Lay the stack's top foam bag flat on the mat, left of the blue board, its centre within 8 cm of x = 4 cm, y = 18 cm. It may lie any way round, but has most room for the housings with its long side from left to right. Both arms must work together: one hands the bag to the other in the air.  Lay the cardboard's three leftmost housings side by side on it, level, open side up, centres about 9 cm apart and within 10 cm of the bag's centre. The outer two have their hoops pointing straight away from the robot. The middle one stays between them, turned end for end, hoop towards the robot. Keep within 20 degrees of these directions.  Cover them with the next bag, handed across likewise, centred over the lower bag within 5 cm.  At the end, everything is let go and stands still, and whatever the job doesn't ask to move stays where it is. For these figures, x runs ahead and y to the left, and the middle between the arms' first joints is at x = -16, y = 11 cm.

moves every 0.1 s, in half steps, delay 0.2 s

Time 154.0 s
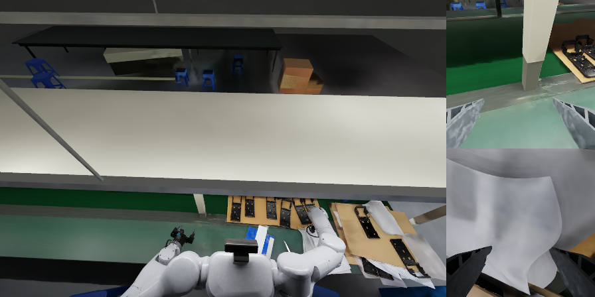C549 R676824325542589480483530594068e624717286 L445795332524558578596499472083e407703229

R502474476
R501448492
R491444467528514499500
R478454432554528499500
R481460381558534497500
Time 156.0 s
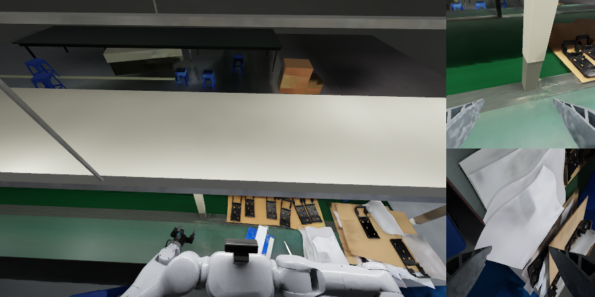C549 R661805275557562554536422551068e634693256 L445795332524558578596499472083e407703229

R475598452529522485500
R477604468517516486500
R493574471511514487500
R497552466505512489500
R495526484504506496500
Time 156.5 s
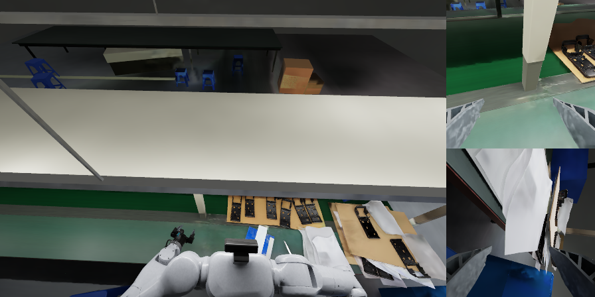C549 R660823263575538554531408522068e626723256 L445795332524558578596499472083e407703229

R494510497
hold
hold
hold
hold
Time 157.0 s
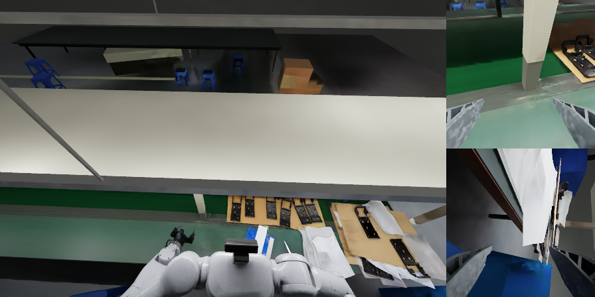C549 R660826261577536553530407520068e621730252 L445795332524558578596499472083e407703229

R517506506507500489468
R534512515514498479468
R538514517512498481480
R534514519507500487500
R532506521503502494500
R528504521
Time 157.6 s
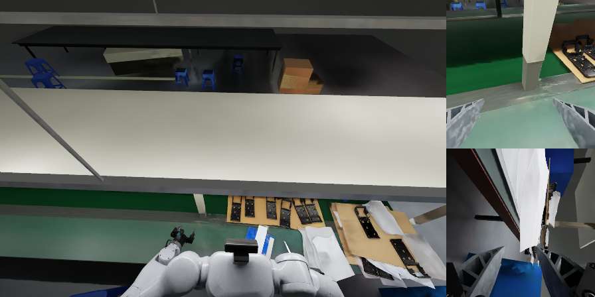C549 R668828264580522556518402513036e614737250 L445795332524558578596499472083e407703229

R517500512
R509498505
hold
hold
R502498502500500500464 L500500500500500500464
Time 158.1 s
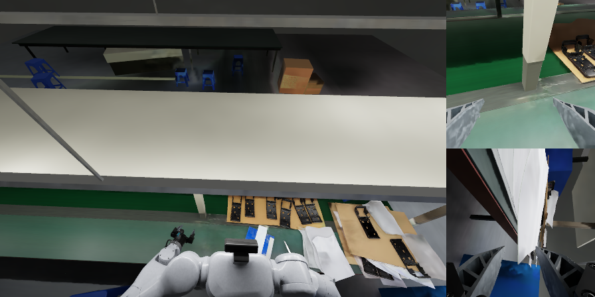C549 R671829267581521555517402512036e613739250 L445795332524558578596499472083e407703229

R502494502500500500464 L500500500500500500464
R500492500500500500478 L500500500500500500476
R498496500500500500489 L500500500500500500494e514512483
R500472502502498498489 Le518516478
R500448502502498496490 L498498502
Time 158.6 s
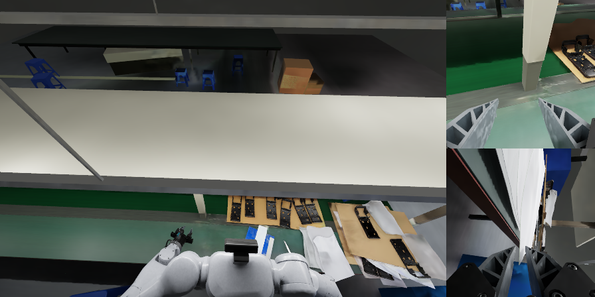C549 R672827267581520555517402511011e615736249 L445795331524558578596499471047e407703228

R506426501503500494490 L500500502
R512414499505502493491
R501406512501496494492 Le518514482
R487408529498490498492 Le520516478
R459422560496480502492 L510498495509504509500
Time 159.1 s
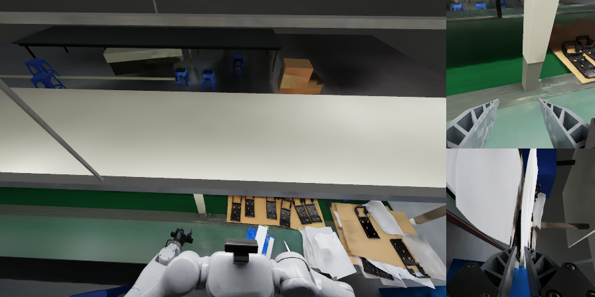C549 R670813270580515558513401508008e622725244 L445795332524558578596499471047e409705226

R441434580494472505492 L525498490516510521500
R409454585496464504492 L548500475523516530500
R383466583500458502492 L564500472530522537500
R364482569502458500492e495500484 L571502467532524541500
R359490565504458500492 L569502469532522543500
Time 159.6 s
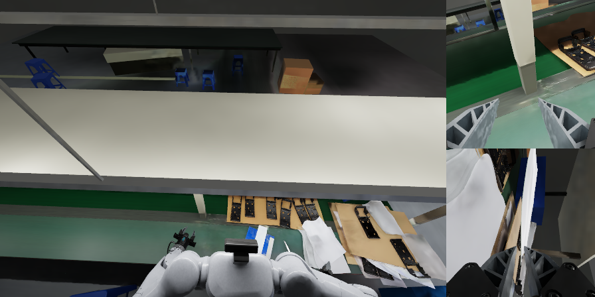C549 R651796291561518577511402514008e629709241 L452793329521548585589526463047e413708223

R355496562504458500492 L567504470532522543500
R353496566504456500492 L568504472532522543500
R353494566504458502492 L566506472532522543500
R351492566504458502492 L566504472532522543500
R347492558506458501492e486532497 L566506472532522545500
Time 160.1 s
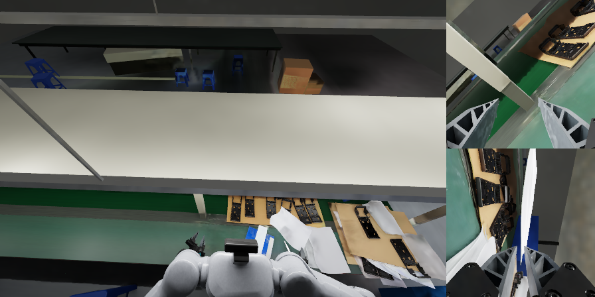C549 R614794307526515595504401514008e627713240 L469792321525528593560570462047e419715220

R346494551506460499492e482538500 L566504474534522545500
R347496534506464501492 L566504476534522545500
R340494525506464503492 L566504476534522545500
R341496515506468501492 L558504480530518539500
R342494509506470503492 L551504483525514536500
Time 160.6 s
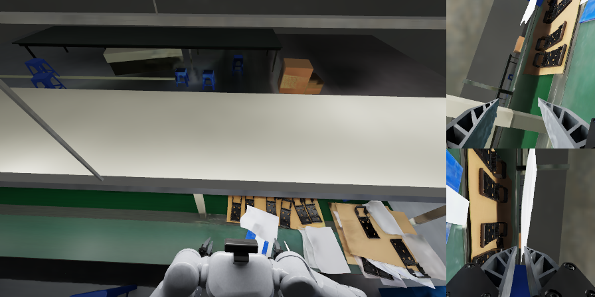C549 R574794318489511599498401511008e624721241 L485792313538511592519596481047e425723219

R362496505504474504492 L537502490519510526500
R384494505504478504492 L528502495514506517500
R420496503504486502492 L514500503507502509500
R444498503502490502492e488522519 L507500505
R472500501e496512516 L503500506
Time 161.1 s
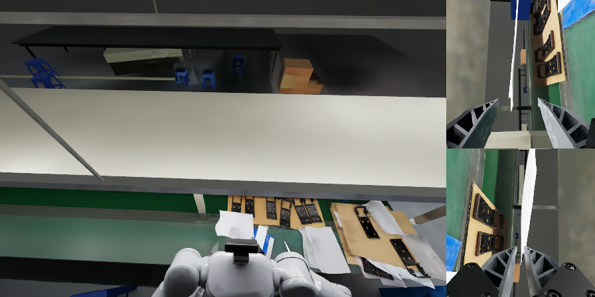C549 R543793318468507595497400507008e618731244 L493792310545506589498600495047e427727220

R490498503 L501500506
L501500506
L503502506
L502500504
hold
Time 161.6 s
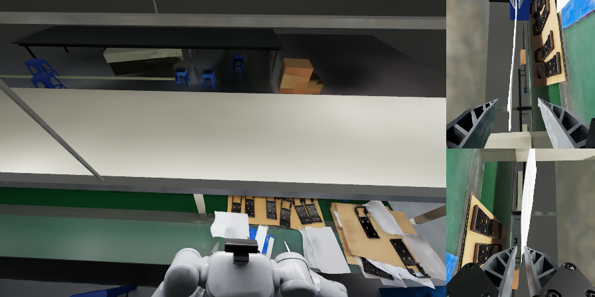C549 R540793319466507594498400506008e617733246 L493792310544506589498600495047e427727220

hold
hold
L510498517
L517498533
L524492546
L527492550
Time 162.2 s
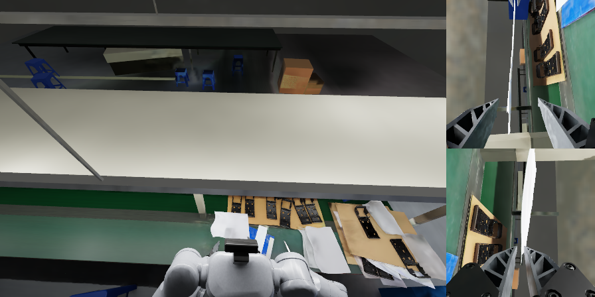C549 R540793319466507594498400507008e617733246 L495792313544506590497600494047e428729221

L524492542
L519494530502498498500
L509496515
L503498506
hold
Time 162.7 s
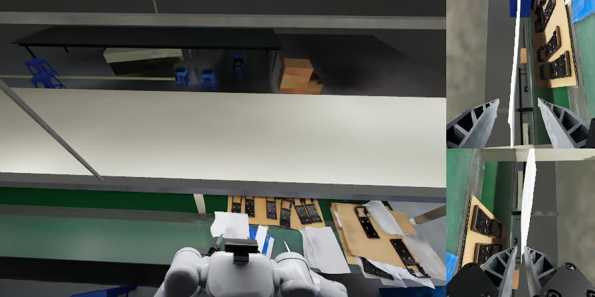C549 R540793319466507594498400507008e617733246 L500791322543505590498600495047e431733224

hold
L500500500500500500460
L500500500500500500460
L500500500500500500467
L500500500500500500487
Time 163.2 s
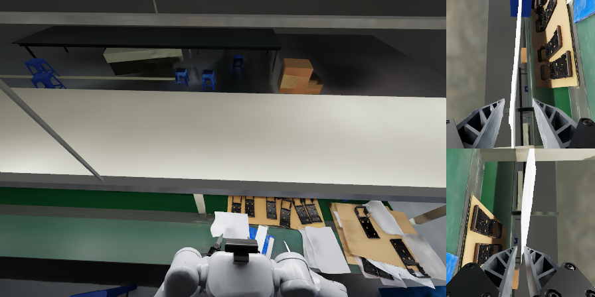C549 R540793319466507594498400506008e617733246 L500791322543506590498600495014e431734224

L500498500500500500494
L500498500500500500494
L500498500500500500494
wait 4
R500500498500500500518
R500500498500500500518
R500500500500500500514
L500506498
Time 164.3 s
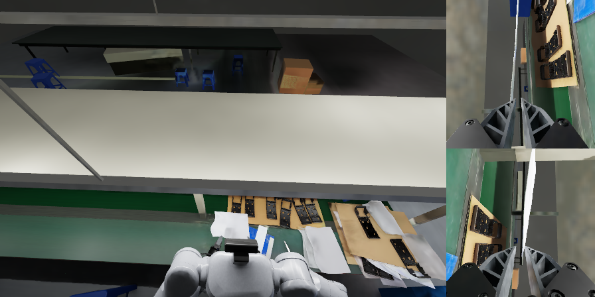C549 R540793318466507594498400507023e617733246 L500791322543505590498600495007e431733224

L500504498
hold
hold
R525498488
R550498475
R569494490482500500500
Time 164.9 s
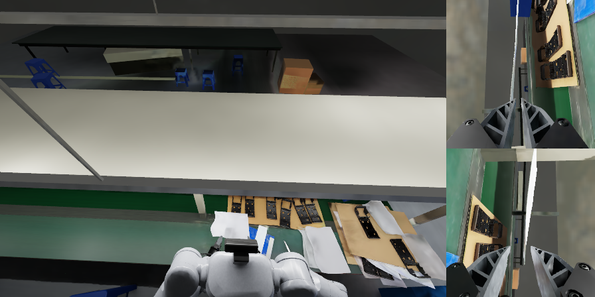C549 R541792318466506594499400506024e619730247 L500791322543506590498600495007e431733224

R577484511466500503500
R559466553450500507500 L490518483
R540464581436498508500 L481534468498500502495
R506476612441498510500 L469558445492502503495
R488502626445498509500 L462568433490502503495
